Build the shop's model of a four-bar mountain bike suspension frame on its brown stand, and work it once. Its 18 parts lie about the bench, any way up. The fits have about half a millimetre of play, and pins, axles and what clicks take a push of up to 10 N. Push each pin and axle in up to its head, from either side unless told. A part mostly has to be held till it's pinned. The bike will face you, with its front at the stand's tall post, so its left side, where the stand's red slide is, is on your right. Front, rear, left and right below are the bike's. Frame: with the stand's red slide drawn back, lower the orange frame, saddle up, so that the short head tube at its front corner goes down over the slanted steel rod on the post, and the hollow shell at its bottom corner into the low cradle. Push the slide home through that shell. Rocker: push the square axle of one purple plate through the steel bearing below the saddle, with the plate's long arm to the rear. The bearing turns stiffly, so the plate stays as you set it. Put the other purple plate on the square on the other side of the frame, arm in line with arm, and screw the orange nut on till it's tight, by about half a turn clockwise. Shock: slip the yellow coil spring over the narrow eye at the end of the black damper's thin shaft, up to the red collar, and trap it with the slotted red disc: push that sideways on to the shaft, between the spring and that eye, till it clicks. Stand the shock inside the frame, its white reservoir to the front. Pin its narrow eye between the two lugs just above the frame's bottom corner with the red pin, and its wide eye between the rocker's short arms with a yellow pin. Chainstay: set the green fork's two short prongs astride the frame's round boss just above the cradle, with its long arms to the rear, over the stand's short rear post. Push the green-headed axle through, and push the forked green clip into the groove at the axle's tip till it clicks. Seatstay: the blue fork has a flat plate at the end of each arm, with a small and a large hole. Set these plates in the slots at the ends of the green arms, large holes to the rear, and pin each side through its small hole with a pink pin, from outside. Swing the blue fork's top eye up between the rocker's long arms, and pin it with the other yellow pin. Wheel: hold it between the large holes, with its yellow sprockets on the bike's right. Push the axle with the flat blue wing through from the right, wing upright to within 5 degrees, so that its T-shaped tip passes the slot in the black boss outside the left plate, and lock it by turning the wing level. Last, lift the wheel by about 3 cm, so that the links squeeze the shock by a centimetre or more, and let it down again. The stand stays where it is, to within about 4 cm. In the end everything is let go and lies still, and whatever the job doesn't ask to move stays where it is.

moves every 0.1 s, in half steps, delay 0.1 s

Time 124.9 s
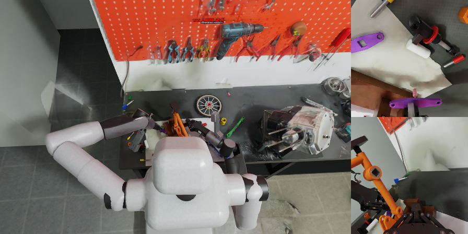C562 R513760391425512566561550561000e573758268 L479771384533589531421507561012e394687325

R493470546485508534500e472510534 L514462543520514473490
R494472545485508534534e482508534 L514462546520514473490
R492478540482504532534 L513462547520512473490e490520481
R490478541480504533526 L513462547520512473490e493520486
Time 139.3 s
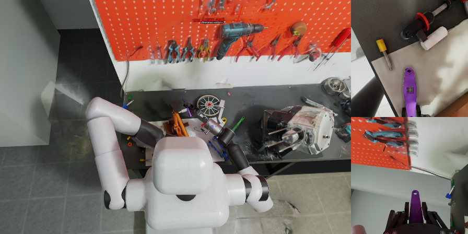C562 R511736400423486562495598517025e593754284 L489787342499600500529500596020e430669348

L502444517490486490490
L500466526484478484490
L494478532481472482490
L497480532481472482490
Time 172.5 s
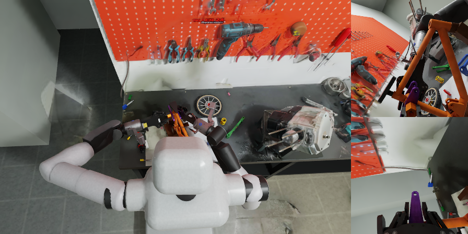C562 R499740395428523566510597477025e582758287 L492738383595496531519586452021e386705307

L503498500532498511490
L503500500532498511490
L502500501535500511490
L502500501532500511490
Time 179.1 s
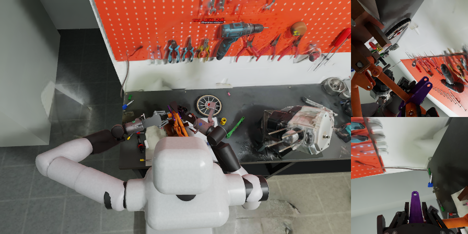C562 R499740395428523565510597477026e583758286 L493738384594498533472442577023e386696310

R522494482501502498508 L472502490497498500508e493480486
R550488468502504494500 L445502478496496502500
R553492471502504494500 L444504483496494502500
R546508494504508483500 L466506490487486503500
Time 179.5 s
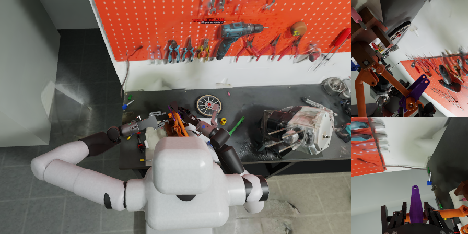C562 R504738390429524566512597478035e586757283 L485739381593499536470444577030e384694305

R548522511507514470500 L482508493478478505500
R545526514508514465500 L486510491473476504500
R541532510507510464500 L487510494473476504500
R541536510505510463500 L485514496472476505500
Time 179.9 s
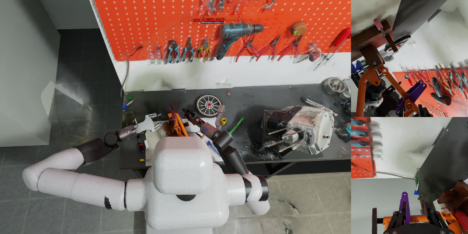C562 R512743391440535572531593481035e590755282 L482741381586509549459455580030e381692297

R541536510502512463500e506498508 L485514496472478503500
R539536506501510464505e504498508 L485516496472478503500
R537536505502510466505 L484518497471478504500
R543538504502510463500 L484518494471478504500
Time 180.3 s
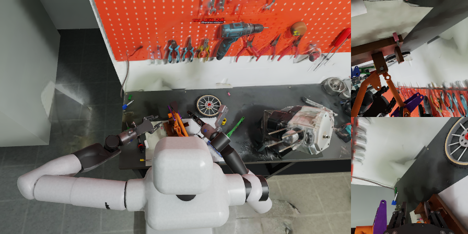C562 R521753393460550577557579479039e593754284 L478747381575527561445474579030e380691290

R543538502499510463500 L484518494472478505500
R547534503501510464500 L485518493472480505500
R547532503501508464500 L485518493472480505500
R553532502501508462500 L482518493472478505532
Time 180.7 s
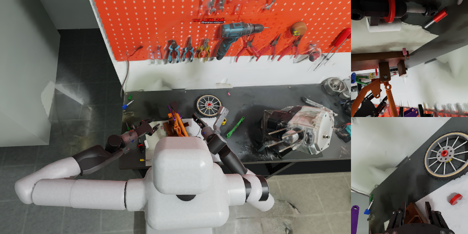C562 R530761393480558579575561474039e595753286 L473752380562545565433488573030e380690287

R556528502501510462500 L485518493472480505532
R557528500501510464500e494504495 L486516491472480505521
R558526499501510464500e490506487 L486514491474480507505
R563528495501512464500 L489514491474480507500
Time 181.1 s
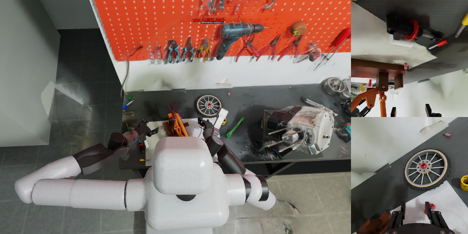C562 R542766392502560580587538469039e596752286 L469757379548562562421500562061e380689289

R563526495501510464500 L491514492474480507500
R569528495501510464500e494502476 L492512491475480508500
R572526495501510464500e485506464 L494510492475480508500
R545524493498508480500 L498504496485490503500
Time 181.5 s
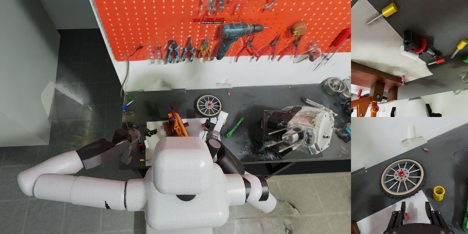C562 R554770392521556581592517464039e596752283 L466761377536575556413506548061e381689294

R545524496498508483500 L498502499487490503500
R562526497502510476500e487504469 L492510494481484505500
R559528497502510476500e478506461 L497506497485488506500
R529524493498506490500 L494508498482484506500
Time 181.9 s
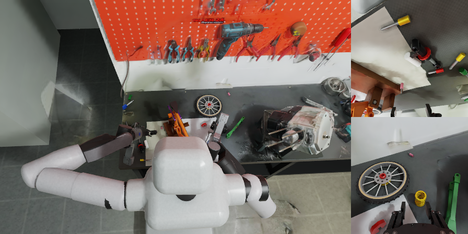C562 R566776391536550579591500459039e594753278 L464763375527583548407509537061e382688301

R510508498 L494512492474478507500e514506543
R504498501e469510477 L494510492474478507500e516506547
R504498501e460512472 L496512492474480507500
R504504498 L493514489474478507500
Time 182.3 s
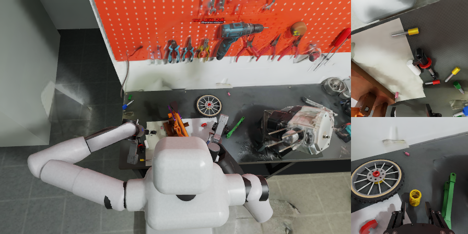C562 R566776391536550579591499459039e590754274 L463766373517592535403509521061e385688308

R506500499 L496510492474478507500
R504498501e473506483 L495512488474478507500
R504498501e465508479 L495512488474476507500
R504502498 L491516482472476508500
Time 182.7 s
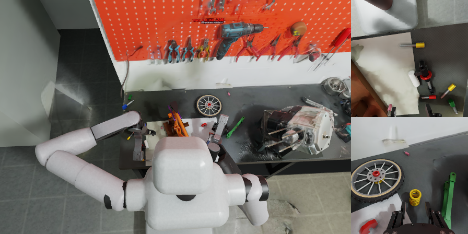C562 R566777391536550579591499459039e586755271 L461769369506599514400506499061e390686318

R506500499 L491516482474478507500
R504498501 L491516480474478507500e523470532
R504498501e475504487 L490516481476480506500e523462529
R504498501e469506484 L488510490485486506500
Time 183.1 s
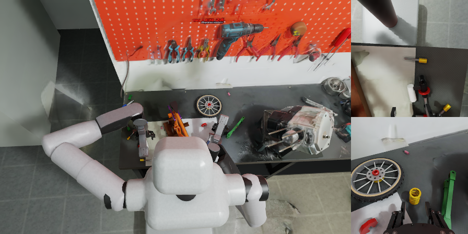C562 R566776391536550579591499459039e583756270 L459773364500600495401499483061e394684324

R506502499 L489506491489490504500
R504498501 L492506488491490505500
R504498501 L493508489492490504500e515468513
R504498501 L495508488490492502500e517462514
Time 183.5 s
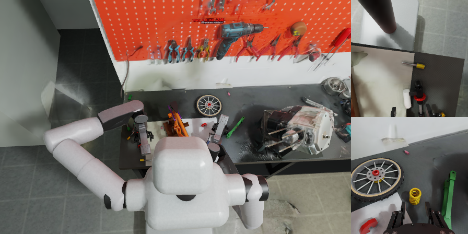C562 R566777390536550578591499458039e580756268 L458774362499599488403496477061e396681327

R506498502e479502491 L487504494492492506500
R506498502e478504489 L492504494493492505500
R504500498 L497504495
R506498499 Le507482504
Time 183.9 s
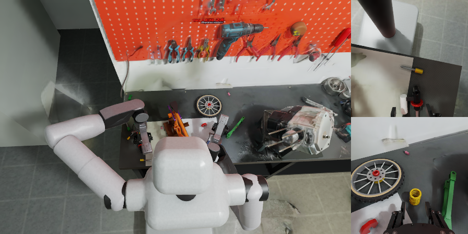C562 R566777391536550579591499459039e578757267 L456775360496598483404491472061e398677329

R504498501 Le506482502
R504498501
R504498501
R504498501
